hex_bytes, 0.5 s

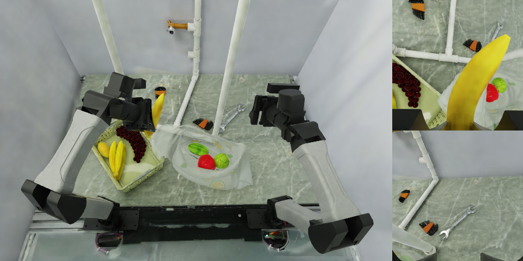R 247 694 486, -17 55 82, 98 14 12, 65. L -144 693 419, 38 83 41, 92 -33 -19, 30. Camera 953, 2 86 52, 100 -3 0

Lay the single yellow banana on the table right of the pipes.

7C9588698A049148DE1C881D9DA8795C07A5945BE0
